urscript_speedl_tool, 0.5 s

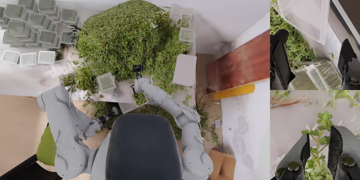R 32 1044 263, -5 94 33, 99 1 13, 20. L -151 1072 55, 61 57 55, -54 81 -25, 49. Camera 1135, -1 98 19, 100 1 0

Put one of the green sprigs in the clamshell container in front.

speedl(in_tool([-0.115, -0.048, -0.042, 0.11, 0.00, -0.34]), a=5) # right
rq_move(222) # right
speedl(in_tool([0.000, 0.000, 0.000, 0.00, 0.00, 0.00]), a=5) # left
rq_move(148) # left
